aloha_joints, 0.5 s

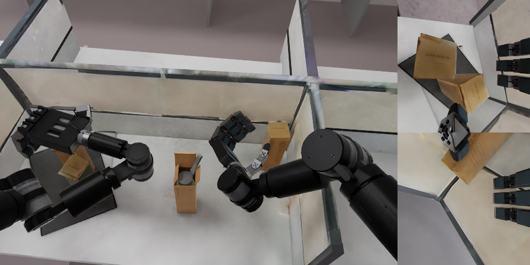R joints -12 97 -57 -62 26 55 3, 609 -208 184, 51 -77 39, -81 -58 -7, 81, tips -112 -53 139, -135 -143 139, -111 -164 138, -86 -183 130. L joints -129 -81 -47 57 -113 125 -82, 504 393 243, 2 7 -100, -43 90 6, 90, tips -110 51 140, -141 152 136, -116 172 135, -91 191 127. Camera 1 -61 1032, 59 5 -81, 9 -100 0
[-2.247, -1.407, -0.817, 0.994, -1.968, 2.187, -1.436, 0.79, -0.110, 0.051, 0.140, -0.141, 0.152, 0.136, -0.116, 0.172, 0.135, -0.091, 0.191, 0.127, -0.216, 1.693, -0.987, -1.080, 0.456, 0.961, 0.048, 0.71, -0.112, -0.053, 0.139, -0.135, -0.143, 0.139, -0.111, -0.164, 0.138, -0.086, -0.183, 0.130]

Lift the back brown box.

[-2.251, -1.401, -0.814, 1.003, -1.966, 2.187, -1.422, 0.78, -0.109, 0.051, 0.140, -0.141, 0.152, 0.136, -0.116, 0.172, 0.135, -0.090, 0.191, 0.128, -0.187, 1.612, -0.976, -1.172, 0.395, 0.979, 0.073, 0.69, -0.112, -0.052, 0.139, -0.133, -0.142, 0.139, -0.109, -0.162, 0.138, -0.084, -0.182, 0.130]
